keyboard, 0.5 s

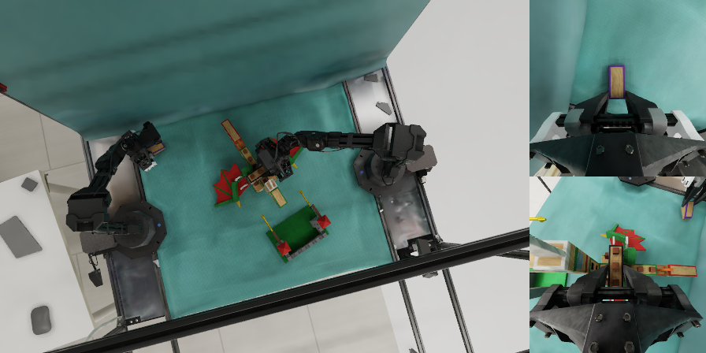R -1 1351 185, -57 73 -39, -57 0 82, 31. L -424 1469 274, 22 97 13, 57 -1 -82, 31. Camera 1495, 1 99 12, 100 -1 0

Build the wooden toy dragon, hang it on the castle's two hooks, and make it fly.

R> x31 L> d53 r6 s50 q9 j1 x31
